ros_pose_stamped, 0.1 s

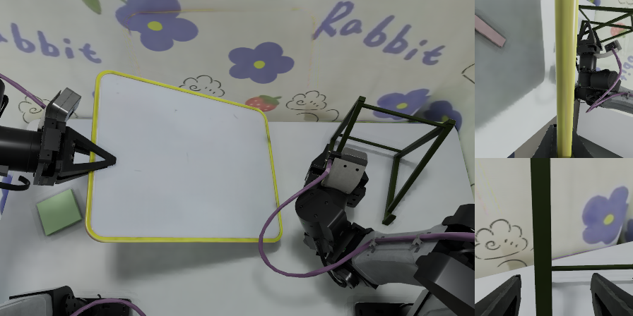R 304 -192 104, 93 -32 -17, -32 -95 3, 51. L 232 208 246, 8 -83 -56, 6 -55 83, 4. Camera 53 -2 715, 37 2 -93, 1 -100 -2
right_pose: {position: {x: 0.3039, y: -0.1922, z: 0.1039}, orientation: {x: 0.755, y: -0.116, z: 0.635, w: 0.115}}
right_gripper: {position: 0.0510}
left_pose: {position: {x: 0.2319, y: 0.2077, z: 0.2459}, orientation: {x: 0.881, y: 0.044, z: 0.023, w: 0.471}}
left_gripper: {position: 0.0044}

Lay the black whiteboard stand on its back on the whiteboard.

right_pose: {position: {x: 0.3094, y: -0.1836, z: 0.1088}, orientation: {x: 0.753, y: -0.107, z: 0.642, w: 0.093}}
right_gripper: {position: 0.0500}
left_gripper: {position: 0.0000}
